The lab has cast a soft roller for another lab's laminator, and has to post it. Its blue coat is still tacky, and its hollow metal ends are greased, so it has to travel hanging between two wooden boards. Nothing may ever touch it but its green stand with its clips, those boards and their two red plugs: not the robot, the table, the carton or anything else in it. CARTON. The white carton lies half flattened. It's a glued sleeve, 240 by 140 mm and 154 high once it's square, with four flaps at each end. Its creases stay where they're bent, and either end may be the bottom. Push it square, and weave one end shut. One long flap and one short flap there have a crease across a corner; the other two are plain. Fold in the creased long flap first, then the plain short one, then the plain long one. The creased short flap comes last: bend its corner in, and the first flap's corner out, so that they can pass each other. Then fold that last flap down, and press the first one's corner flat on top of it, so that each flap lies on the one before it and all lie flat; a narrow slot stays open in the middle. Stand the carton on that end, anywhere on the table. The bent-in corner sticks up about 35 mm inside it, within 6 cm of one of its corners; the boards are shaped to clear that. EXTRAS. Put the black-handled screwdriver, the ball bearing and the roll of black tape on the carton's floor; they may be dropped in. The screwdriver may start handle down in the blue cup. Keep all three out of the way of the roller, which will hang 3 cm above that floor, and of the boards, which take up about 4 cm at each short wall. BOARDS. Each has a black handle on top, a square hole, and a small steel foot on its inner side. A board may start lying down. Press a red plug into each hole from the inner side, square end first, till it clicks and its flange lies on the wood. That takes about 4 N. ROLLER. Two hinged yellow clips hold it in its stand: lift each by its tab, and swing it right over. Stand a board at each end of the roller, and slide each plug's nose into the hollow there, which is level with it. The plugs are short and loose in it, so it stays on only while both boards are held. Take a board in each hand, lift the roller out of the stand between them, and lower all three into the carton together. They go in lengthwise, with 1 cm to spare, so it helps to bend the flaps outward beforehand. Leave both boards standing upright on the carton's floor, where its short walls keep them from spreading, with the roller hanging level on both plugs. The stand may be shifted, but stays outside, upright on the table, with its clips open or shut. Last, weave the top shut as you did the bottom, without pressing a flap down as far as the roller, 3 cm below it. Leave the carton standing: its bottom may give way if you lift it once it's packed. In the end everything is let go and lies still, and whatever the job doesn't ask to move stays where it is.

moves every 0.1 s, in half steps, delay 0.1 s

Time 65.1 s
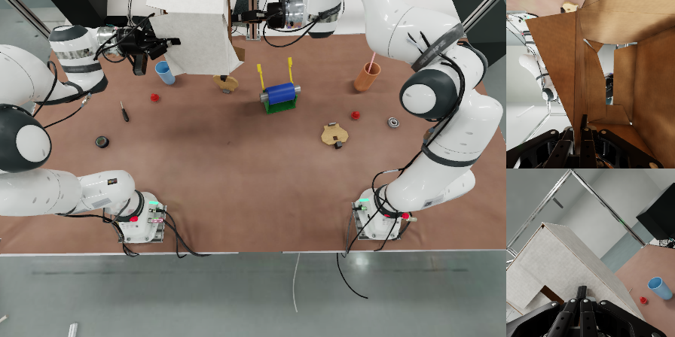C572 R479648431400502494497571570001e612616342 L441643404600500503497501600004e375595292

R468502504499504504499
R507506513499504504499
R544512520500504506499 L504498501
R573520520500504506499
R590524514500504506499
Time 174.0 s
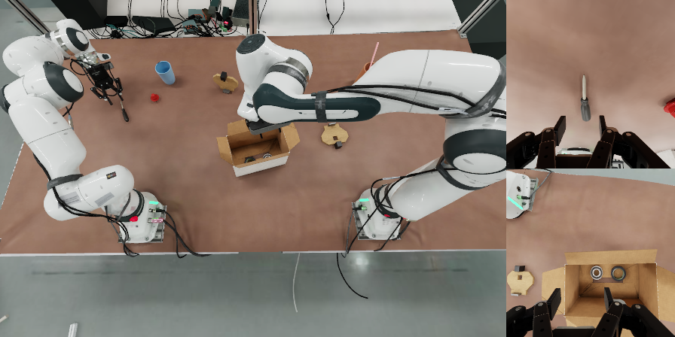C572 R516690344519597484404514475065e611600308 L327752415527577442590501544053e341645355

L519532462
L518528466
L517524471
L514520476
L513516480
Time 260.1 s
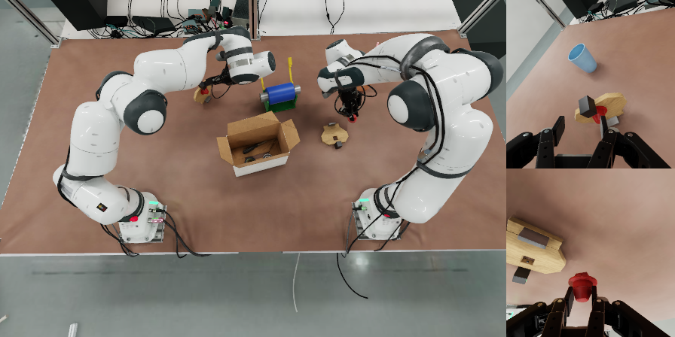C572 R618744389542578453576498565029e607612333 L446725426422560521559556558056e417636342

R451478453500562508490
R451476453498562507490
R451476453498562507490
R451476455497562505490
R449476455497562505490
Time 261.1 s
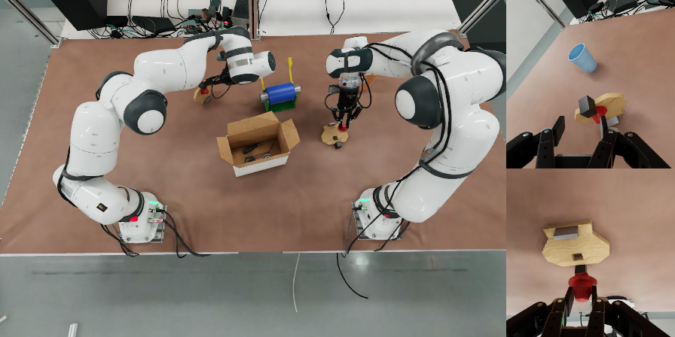C572 R602741375503574433600497502029e611610333 L446725426422560521559556558056e417636342

R476516471500528506490
R481518482502518508490
R483520490504514507490
R484522494503510505490
R486524495505510505490
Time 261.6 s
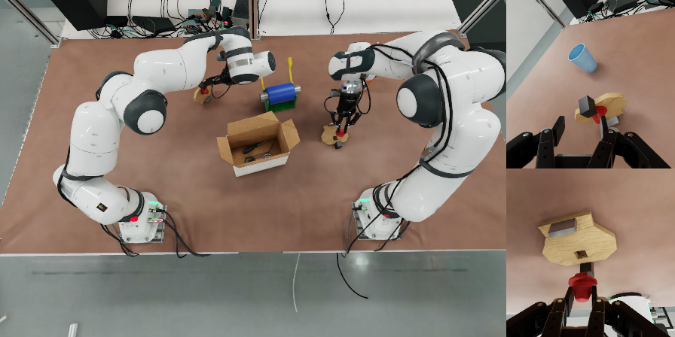C572 R601744371498573431600497494029e611611334 L446725426422560521559556558056e417636342

R487528497503508505490
R489530499503508505490
R489524499503508505490
R489520499503508505490
R490514501503508505490
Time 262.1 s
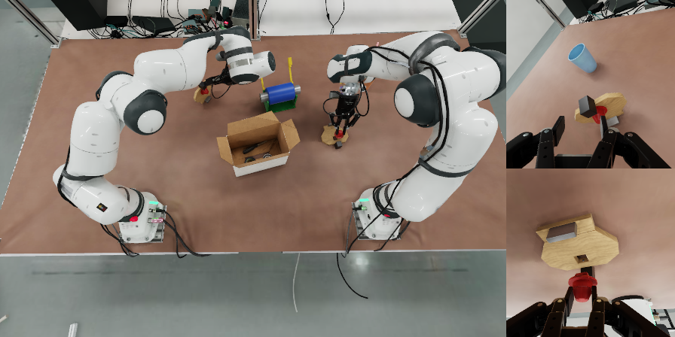C572 R601746371498573431600497494029e611611335 L446725426422560521559556558056e417636342

R490510501504508507490
R488508501504508507490
R488508501504508507490
R488508501504508507490
R488508501504508507490
R490508501504508507490
R493506498503506505490
R497502497
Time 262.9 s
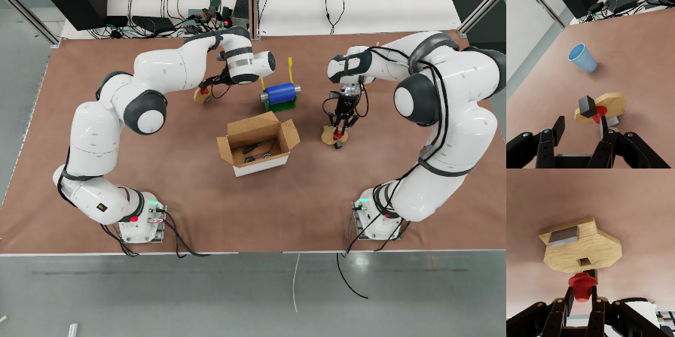C572 R600748371495573432600498491029e611612336 L446725426422560521559556558056e417636342

R495500495
R495498495
R495498495
R495498497
R495498497
R495498497
R495498497
R495498497
R497498495
R499496494
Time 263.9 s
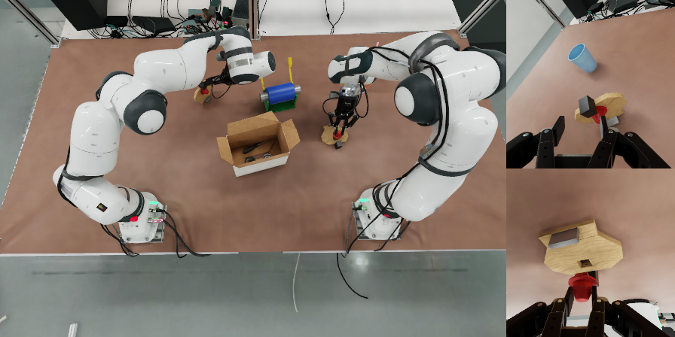C572 R599748371494574432600499490029e611612336 L446725426422560521559556558056e417636342

R499496496
R499494496
R500494498
R500494498
R500500498
R501506498
R501510498
R503514497
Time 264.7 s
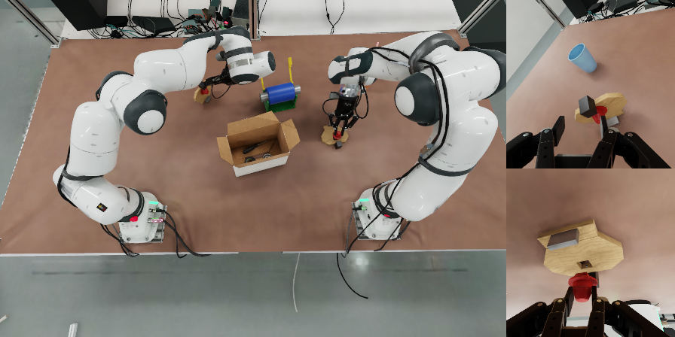C572 R599749371494574433599499489029e611612336 L446725426422560521559556558056e417636342

R504518499500496502490
R504522499
R504520501
R504516501
R504512501
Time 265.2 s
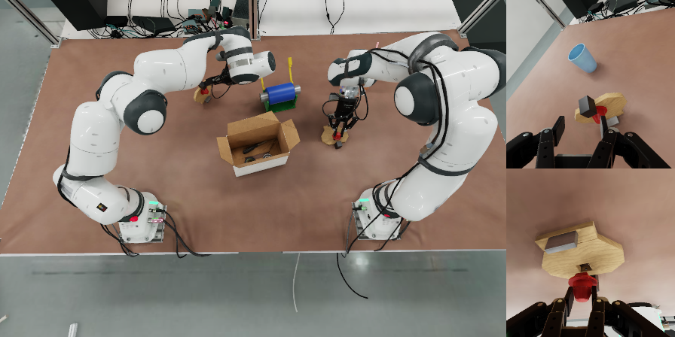C572 R600751371494574433599499490029e611612336 L446725426422560521559556558056e417636342

R502510501
R503508503
R503508503
R503508503
R503508503
R503508503
R503508503
R501506504
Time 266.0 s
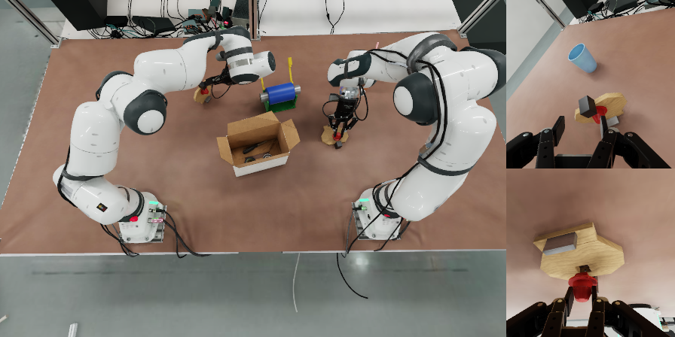C572 R600752371494574433600500491029e611612337 L446725426422560521559556558056e417636342

R501504504
R499500504
R499498504
R498498507
R498498507
R498498507
R498498507
R497498505
R499498504
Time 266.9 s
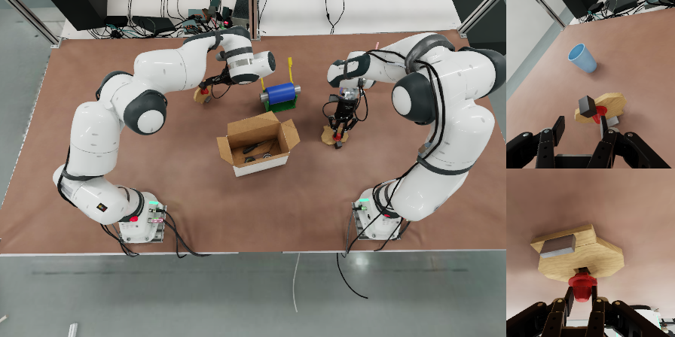C572 R600753371494574433600500491029e611613337 L446725426423560521559556558056e417636342

R499498502
hold
R499502502
R500506502
R500512500
R500514500
R500518500
R500518502
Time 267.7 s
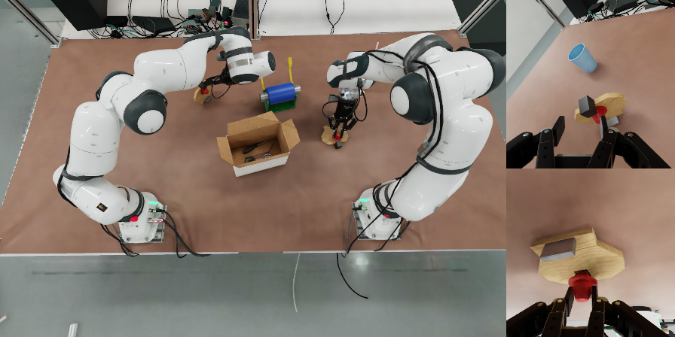C572 R600754371494574433600500491029e610614338 L446725426423560521559556558056e417636342

R499512502
R500508502
R500504500
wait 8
R500508500
R500512500
R500516500
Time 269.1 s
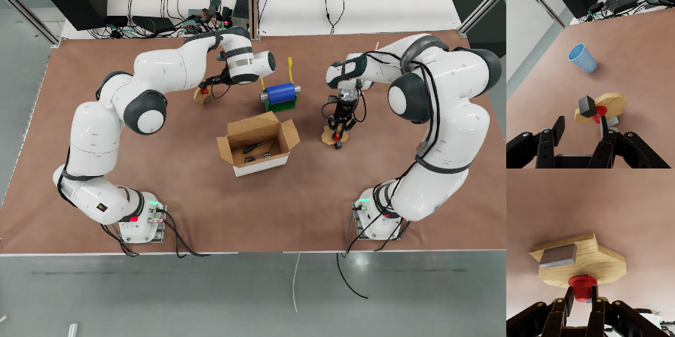C572 R600756371494574433600500491029e609615339 L446725426423560521559556558056e417636342

R500518500
R500514502
R500510502
R500510502
R500510502
R500510502
R500510502
R500510502
R500510502
R500510502
R500508502
R500508502
R500508502
R500508502
R500502502
R500494502
R500486502
R500478502
R500470502
R500464502
R500456502
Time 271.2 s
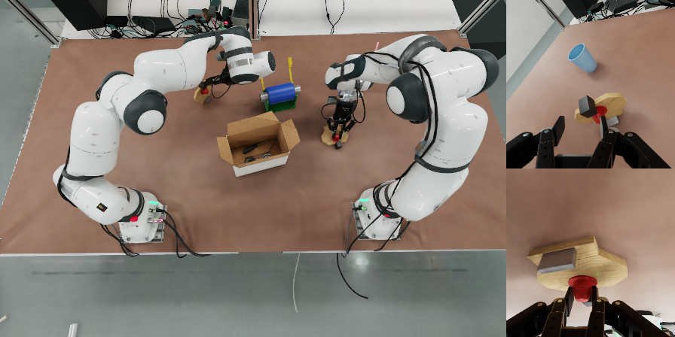C572 R600757371494574433600500491029e609615339 L446725426423560521559556558056e417636342

R502448500
R503450497
R505452495
R506454492
R508456490
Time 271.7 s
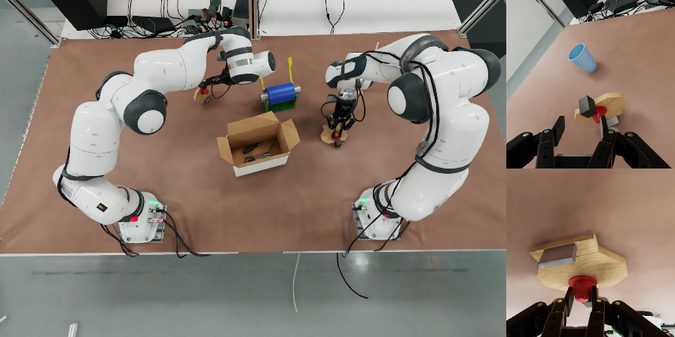C572 R599756372494575434600501491029e610615339 L446725426423560521559556558056e417636342

R508458490
R508458490
R508458490
R508458490
R508458490
R508460492
R508470492
R504484493
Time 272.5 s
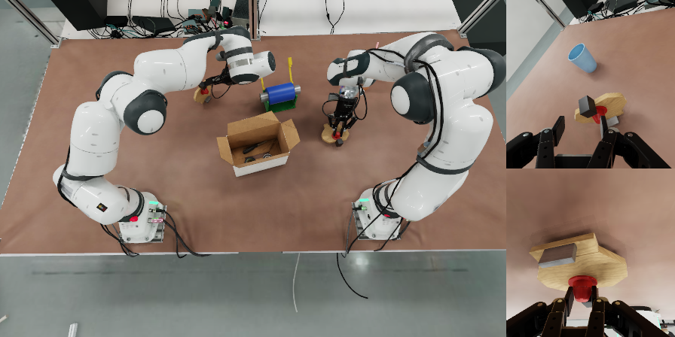C572 R600751372493574433600502491029e611613338 L446725426423560521559556558056e417636342

R503496489
R505502486
R505504486
R505504486
R505504488
R505504488
R505504488
R505504488
R505504488
R503502489
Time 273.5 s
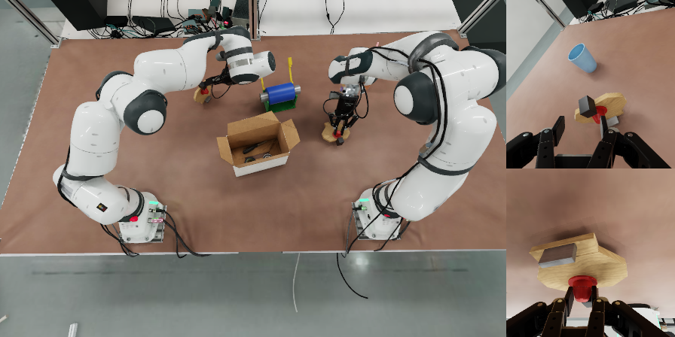C572 R600750372493574433600501491029e611612337 L446725426423560521559556558056e417636342

R502502491
R500502494
R500500498
hold
hold
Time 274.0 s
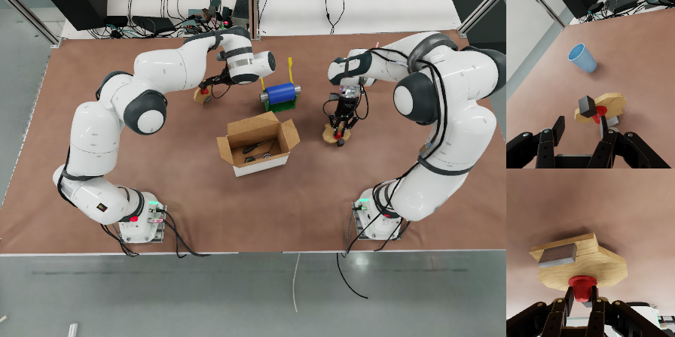C572 R600750371494573432600500491029e611612337 L446725426423560521559556558056e417636342

hold
R500508500
R500516500
R500522500
R500528502
R499532504
R497536505
R497538505
R495540505
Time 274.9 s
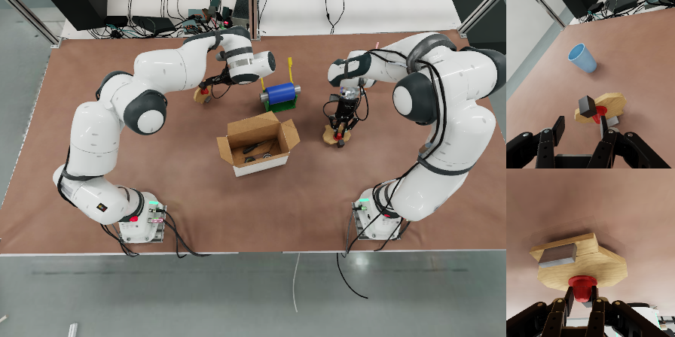C572 R601752370495573432600499491029e611613337 L446725426423560521559556558056e417636342

R493536506
R491530506
R489526507501500504527
R489522507501500504527
R489518507501502504527
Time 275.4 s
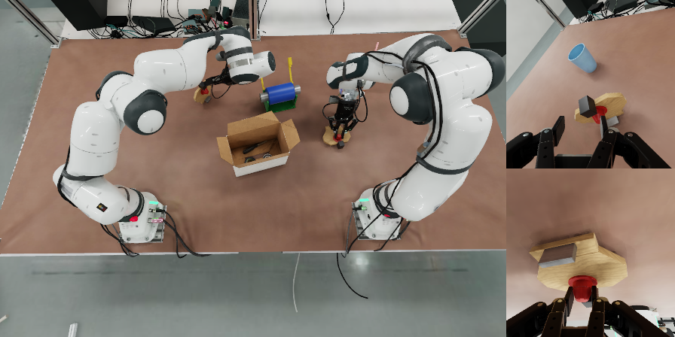C572 R601754370496574432600498492037e610614338 L446725426423560521559556558056e417636342

R490516509501502504519
R490516509501502504506
R490516509
R490516509
R490516509
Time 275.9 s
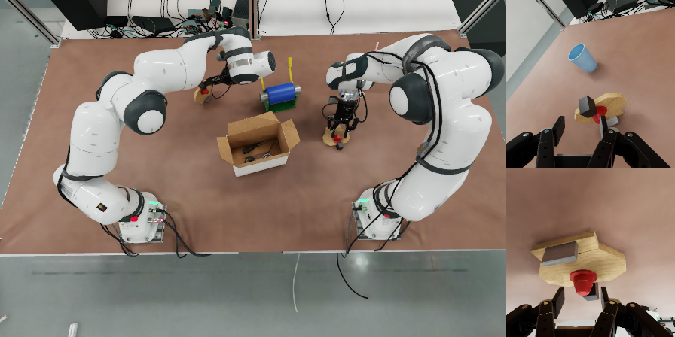C572 R601754370496574432600498491056e610614338 L446725426423560521559556558056e417636342

R492516508
R496514507
R498508507
R500504506
R499500504
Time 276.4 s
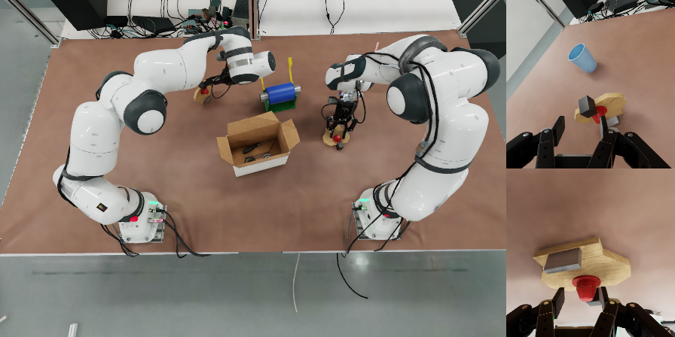C572 R600757370495574433600499491056e609615339 L446725426423560521559556558056e417636342

R499496504
R499496502
R500496502
R500496500
R500496500
R500496500
R500496500
R500496500
R500496500
R500496500
R502496500
R501496498
R501496498
R500496498
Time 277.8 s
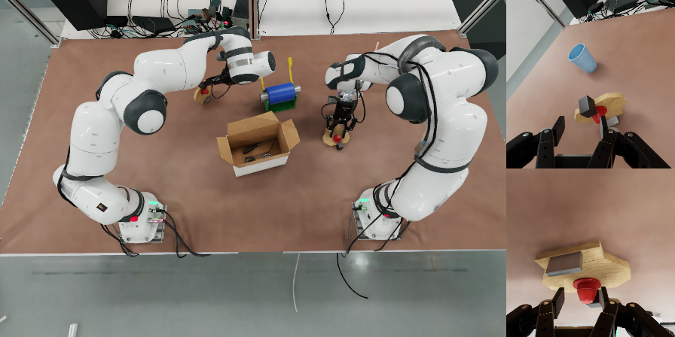C572 R600757371494574433600499491056e609615339 L446725426423560521559556558056e417636342

R499496496
R499496496
R499496496
R501468520502498501500
R503440545
R506424540519492501500
R513416526535488501500
R516424492547482498500
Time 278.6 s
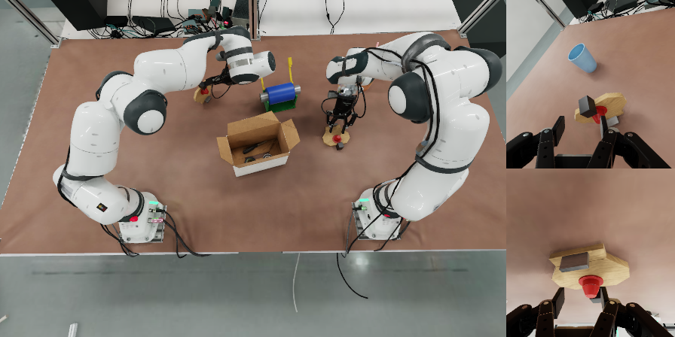C572 R600751378494578437600502493056e612612335 L446725426423560521559556558056e417636342

R515432461553482499500
R510440433555482498500
R506448420556482500500
R506452418556482502500
R504454420557484504500
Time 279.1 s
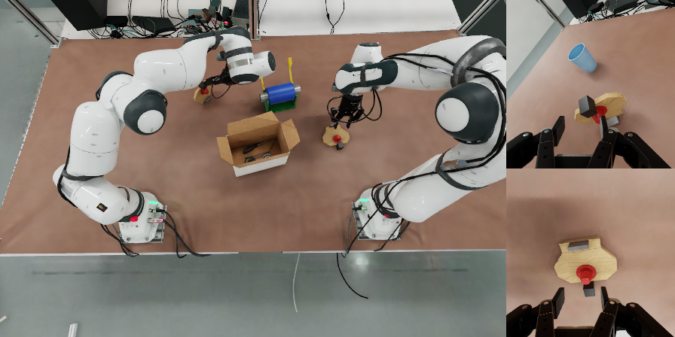C572 R602741375502594465600501507056e627599314 L446725426423560521559556558056e417636342

R501454423557484506500
R497454424558484508500
R494476437544488509500
R498494451529494509500
R502510467518498506500
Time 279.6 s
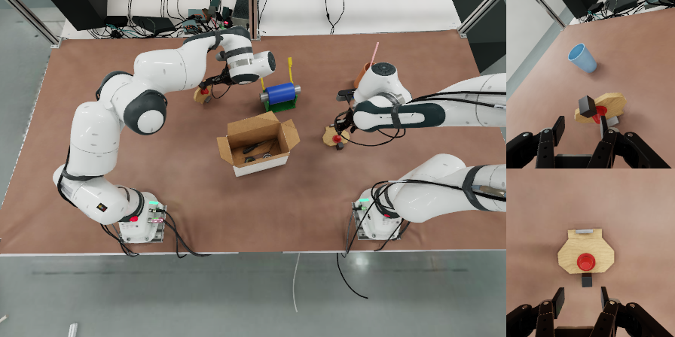C572 R601735365501600493598501517056e646595292 L446725426423560521559556558056e417636342

R504520483513500501500
R501524489510500499500
R499524490510500498500
R501524489508500498500
R501522489508500498500
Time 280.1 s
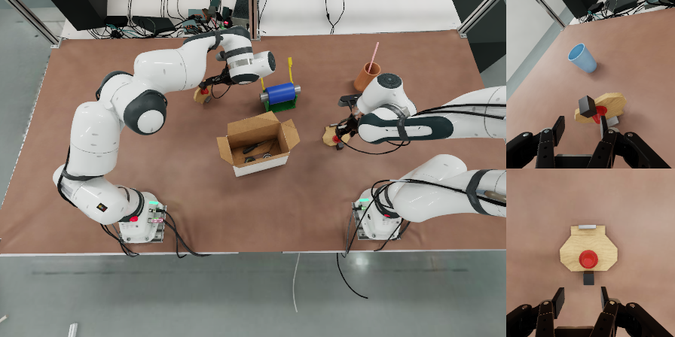C572 R602738363499600497598502518056e649595287 L446725426423560521559556558056e417636342

R502518493505500497500
R503514495
R503512495
R501510498
R501510498
R501510498
R501510498
R501510498
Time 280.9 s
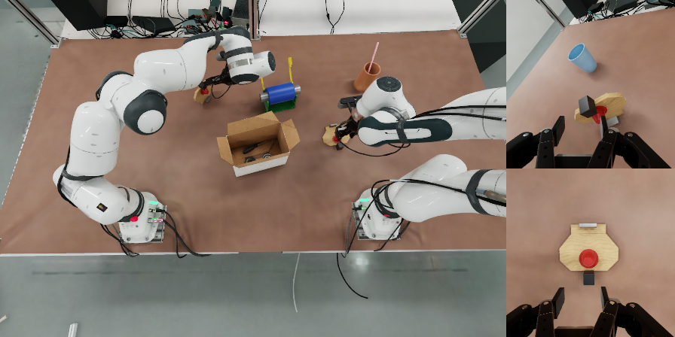C572 R602739363499600498598501519056e649595288 L446725426423560521559556558056e417636342

R501510496
R501508496
R501504498
hold
hold
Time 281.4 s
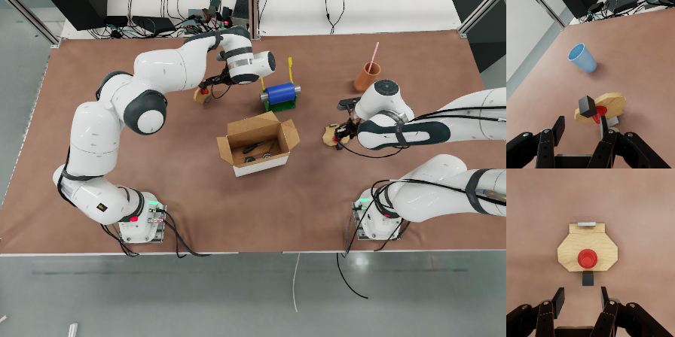C572 R602740362500600500598500518056e648595289 L446725426423560521559556558056e417636342

hold
R505524497
R510550491
R510550489
R512562489
R511560493
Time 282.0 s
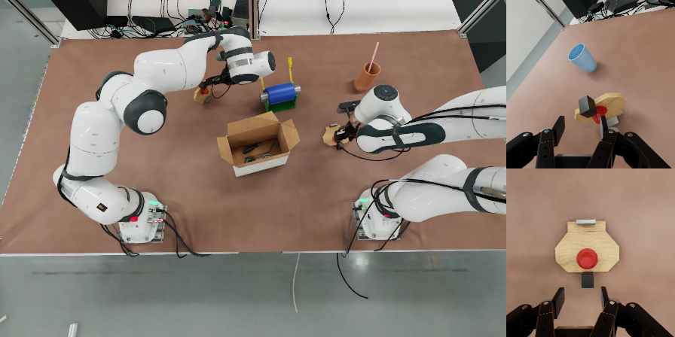C572 R603746361500600501598500518056e644595293 L446725426423560521559556558056e417636342

R508556498
R506552499
R502544500
R500538500
R496530499
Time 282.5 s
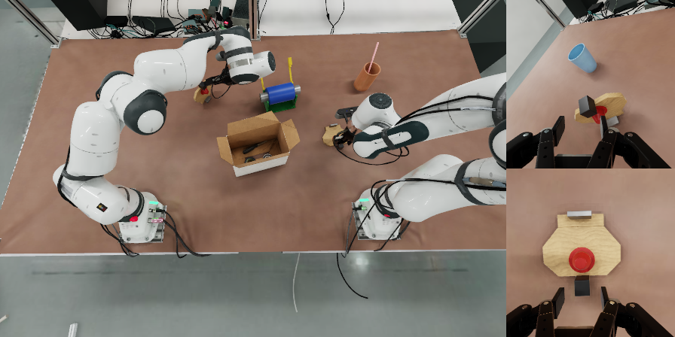C572 R604754360501600501599499517056e637595301 L446725426423560521559556558056e417636342

R494522501
R495520503
R495518505
R495520505
R498518507
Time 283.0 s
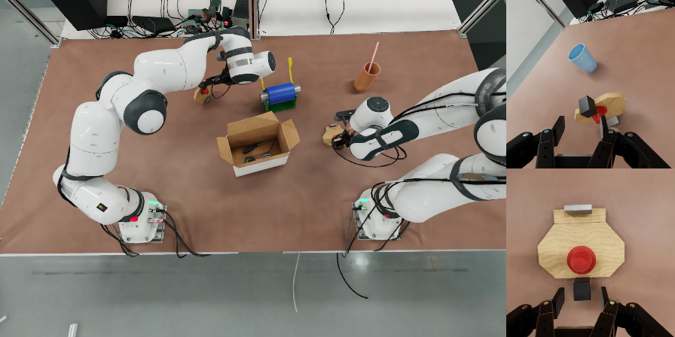C572 R604758360500600500599499517056e632596306 L446725426423560521559556558056e417636342

R498514507
R498510507
R498504509
R496502509
R497500511499496502460
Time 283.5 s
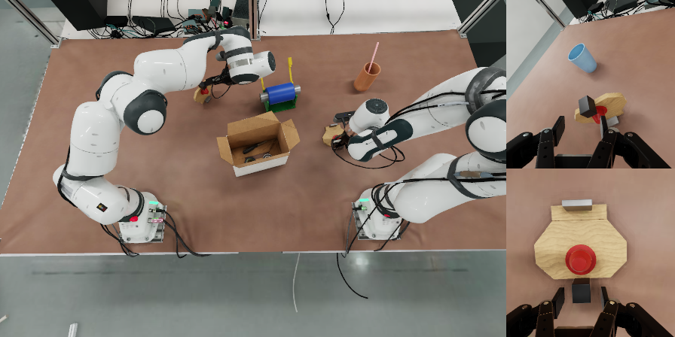C572 R604760359501600500599499517056e630596308 L446725426423560521559556558056e417636342

R497500511499496502460
R496500509499496502460
R496500509500496500461
R494500510500496500475
R494500510500496500475
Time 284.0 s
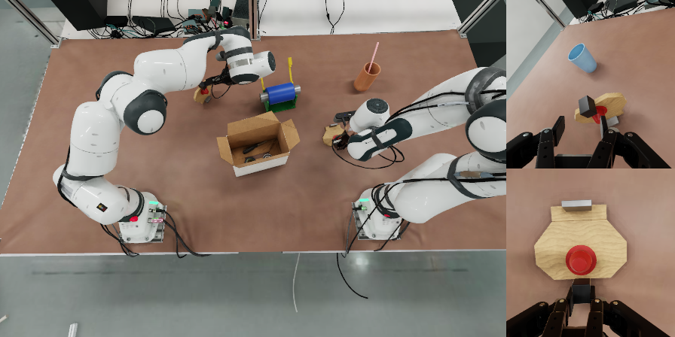C572 R604760359500600500599500517025e630596308 L446725426423560521559556558056e417636342

R494500510500496500475
R494500510
R494500510
R494500510
R496500509
R498500509
R500500506
hold
